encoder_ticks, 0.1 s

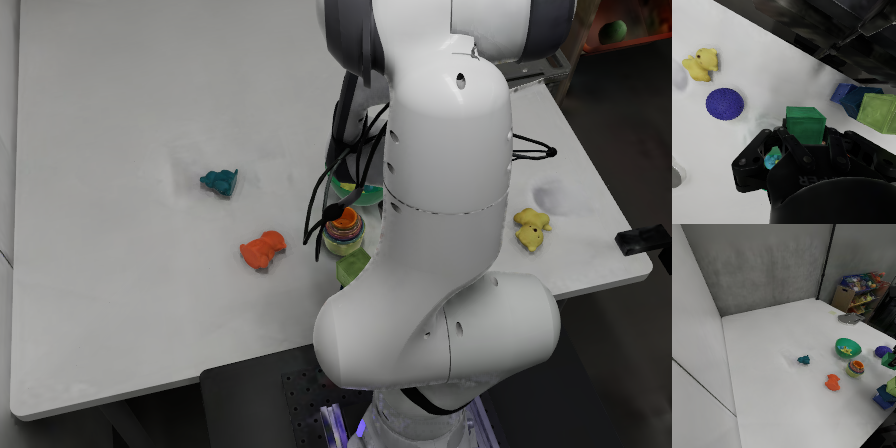R joints -7 17 -9 -154 12 171 -50, 376 -124 139, -1 0 -100, -40 92 0, 55. Camera -293 183 1159, 56 -14 -82, -25 -97 0
1974,2243,1949,292,2185,3991,1481,55

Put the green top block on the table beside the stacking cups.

1913,2342,2009,330,2221,4060,1451,14
